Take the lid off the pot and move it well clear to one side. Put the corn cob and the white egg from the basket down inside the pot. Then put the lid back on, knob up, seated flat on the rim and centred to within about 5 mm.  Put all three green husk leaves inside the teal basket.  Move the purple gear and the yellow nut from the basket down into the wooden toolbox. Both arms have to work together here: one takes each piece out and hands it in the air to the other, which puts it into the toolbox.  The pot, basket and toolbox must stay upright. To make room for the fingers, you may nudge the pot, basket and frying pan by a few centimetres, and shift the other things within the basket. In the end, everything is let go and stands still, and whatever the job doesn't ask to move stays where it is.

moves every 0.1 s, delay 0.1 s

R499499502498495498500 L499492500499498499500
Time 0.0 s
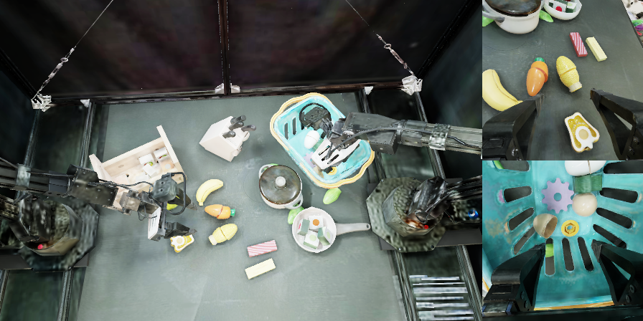C566 R564723355502600510577492563059 L473724313583554488503475403058

R497498504495489496500 L498485499498496497500
R497498506490481493484 L504469500494490496500
R497497508487475491484 L509460500490485497500
R498500507487476493491 L512453502484479499500
R498502506488480495500 L514450505479475501500
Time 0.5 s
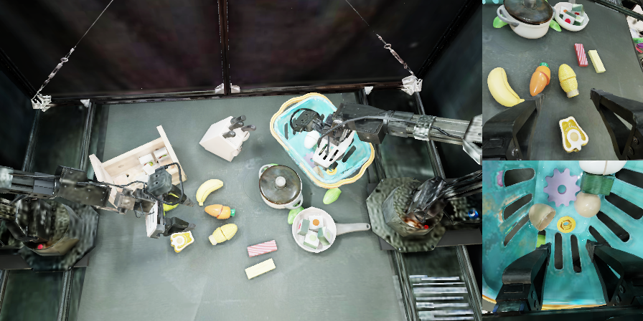C566 R565724356513599497557495582044 L473716315585553497518466408058

R502513502492489496500 L515452509474473503493
R504522497496496498500 L517452511471472504493
R501516498 L518456513468471506492
R499507499 L518458513466471507495
R497499501 L518458515465472507493
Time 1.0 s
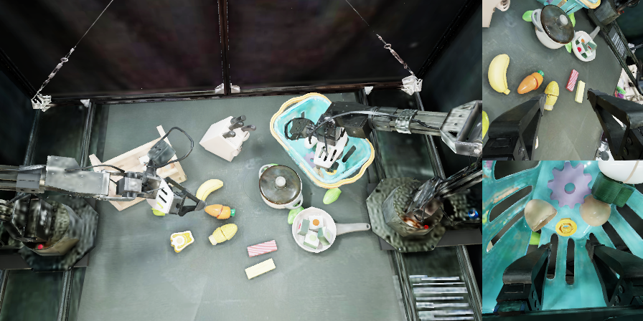C566 R567730356519598490545501589043 L479699320578562510557437448049

R496496502501499502500 L518456516464473507495
R495495502 L518455515471479504491
R495496502 L518455515477484501493
R495495502 L516460512488491496500
R495495502 L514465510496496494500
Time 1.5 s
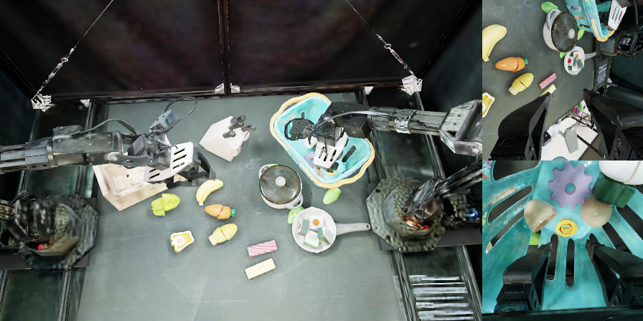C566 R567730356519598489545501589043 L485684326568573504573432503037

R495495502 L509476507501499495500
R496496501 L505487503501499497500
R495496502 L503491501
R496496502 L502492500502501498500
R496496502 L502492499502502498500
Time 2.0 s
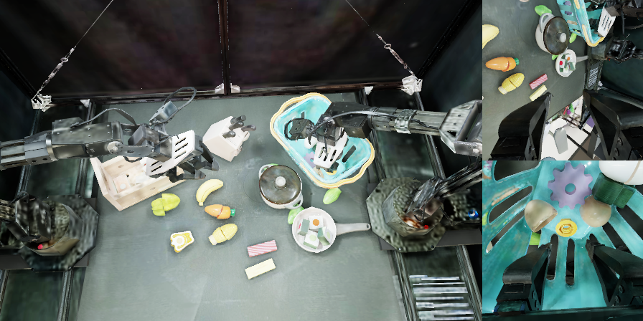C566 R567730356519598490545501589043 L486680328570571505571430507037

R496496502 L502492499502502498500
R496496502 L502492500502501498500
R496496502 L502492500
R496496501 L502492500
R496496502 L502492500
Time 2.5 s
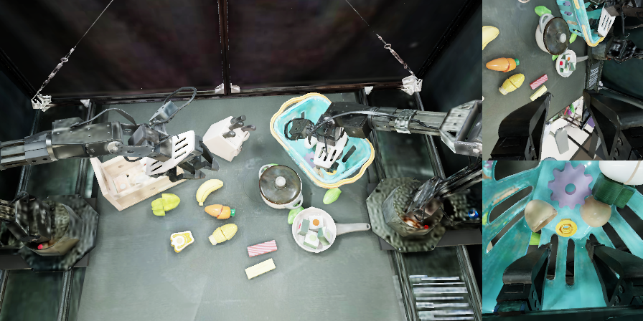C566 R567730356519598490545501589043 L486680329570571505571430507037

R496496502 L502492500
R496496501 L502492499
R496496501 L502492499
R496496501 L502492499
R496496502 L502492499
R496497502 L502492500
R496496502 L502492500
R496496502 L502492500
R497497501 L502492500
R496496502 L502492499
R496497502 L502492499
R496497502 L502492500
R496496502 L502492500
R496496502 L502492499
R496496501 L502492500
R496496501 L502492500
R496496502 L502493500
R496497502 L502492500
R496496501 L502492500
R498499500500500501500 L502492500
R499500498500501500500 L502492499
R500507497500502500500 L502492500
R501516496500504500500 L502494499
R502521495500505499500 L502493499
R502522496500504499500 L502494499
R501519496 L502493499
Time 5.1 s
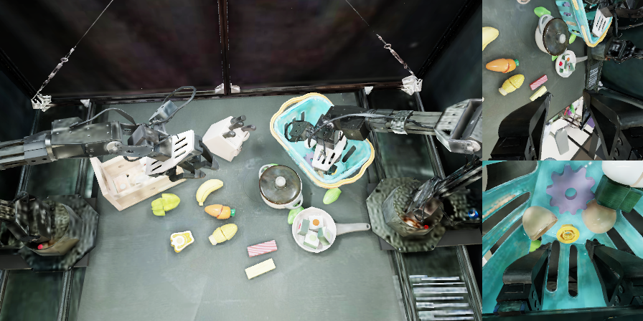C566 R567735356518598489548501588043 L486680329570571505571430506037

R500516498 L502494499
R500514497 L502494499
R501514497 L502494499
R500509497 L502494499
R500504497 L502494499
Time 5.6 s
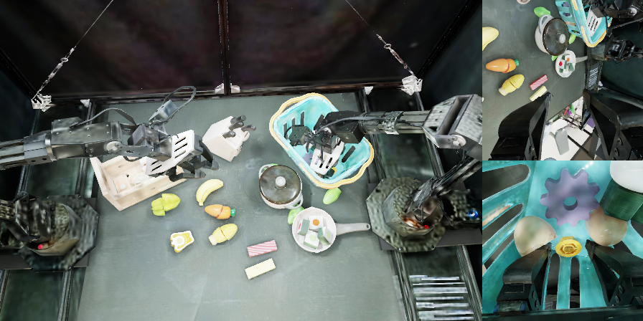C566 R567741356518598489549501587043 L486680329570571505571430506037

R498502500500500501500 L502494499
R497501501501500501500 L502494499
R497501501 L502494499
R497501501 L502494499
R497501500 L502494499
R497501500 L502494499
R497501500 L502494499
R497501501 L502494499
R497501501 L502494499
R497501501 L502494499
R497501501 L502494499
R497501500 L502494499
R497501500 L501495499
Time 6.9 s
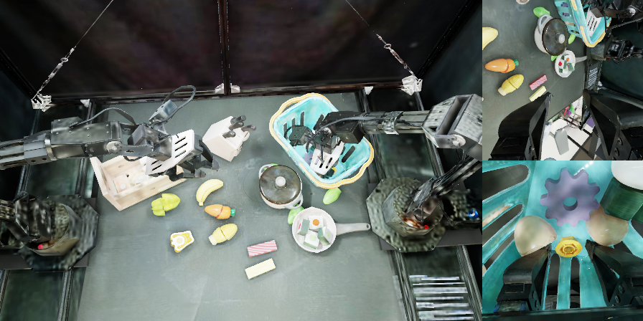C566 R567741356518598489549501587043 L486679329570571506571429506037

R497501501 L501496499
R497501501 L501496499
R497501500 L501497499
R497501501 L501497499
R497501500 L501497499
R496501500 L501497499
R497501500 L501497499
R497501501 L501497499
R497501501 L501497499
R497501501 L502497499
R497501501 L501497499
R497501501 L501497499
R497501501 L501497499
R497501500 L501498499
R495499501 L501497499
R494496502501500502500 L501498499
R495497502 L501497499
R495497502 L501498499
R495497502501500502493 L501496499
R494497502501500502493 L501496499
R494497502501500502486 L501498499
R495497502501500502486 L501498499
R495497503502499502486 L501498499
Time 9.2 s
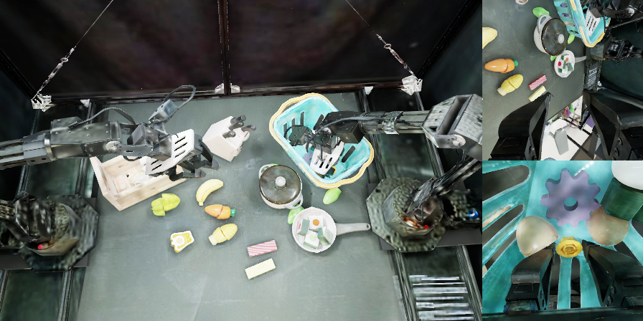C566 R566741356518598489550501587031 L486679329571571506570429506037

R496497502501500502486 L501497499
R495497502501500502493 L501497499
R495497502501500502493 L501497499
R495488503501500502493 L501498500
R493480504 L501498499
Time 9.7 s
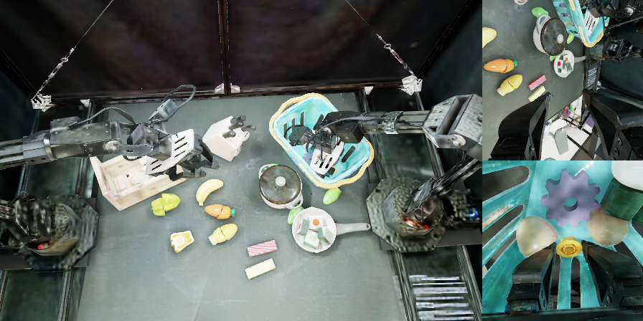C566 R566741356517598489550501587030 L487679329571570506570429506037

R493467504502499502490
R494459503502499502490
R494455503502500503490
R496455502
R497463502
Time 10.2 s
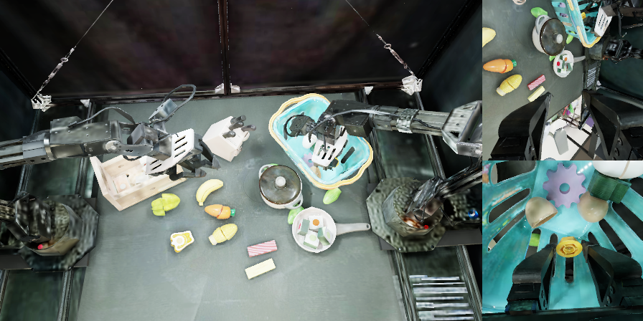C566 R565727356517598490550501587030 L487678329571570506570429506037

R498471501
R497483502501500501490
R497491501
R499497500500499500490
R499499499
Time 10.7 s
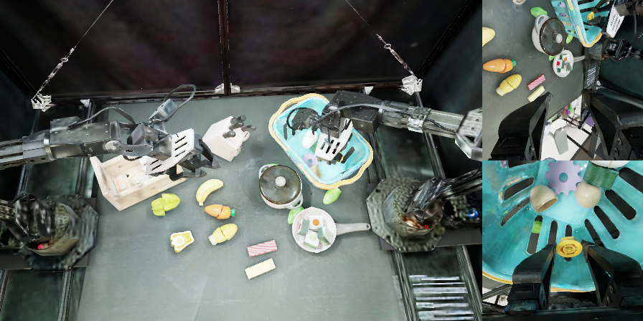C566 R566719356517598489550501587030 L487678329571570506570429505037

R498499500
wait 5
R497486501501498504490
R496472503502497508490
R493451502503494514490
R492436502504491519490
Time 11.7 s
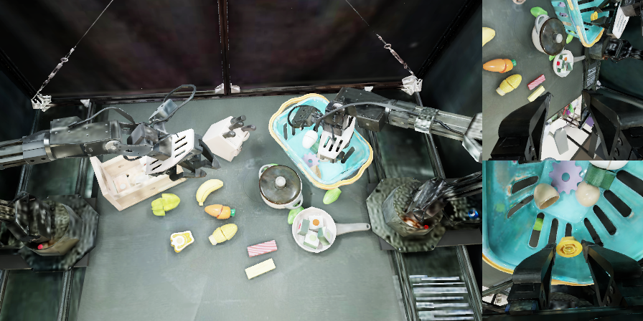C566 R565714356512599491546503589030 L487678329571570506570429505037

R472436492504488525490
R452442484505486528490
R433464474505486527490
R422482468504486525490
R417490466504487524490
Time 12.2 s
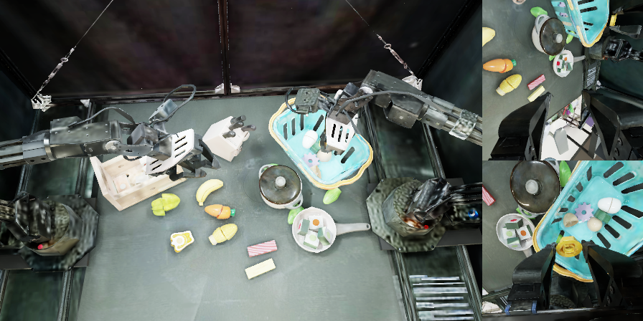C566 R549693351477597497526509596030 L487678329571570506570429505037

R416491467505488524490
R416489467506488525490
R416488467506487525490
R422488469506489523490
R428489471505490521490
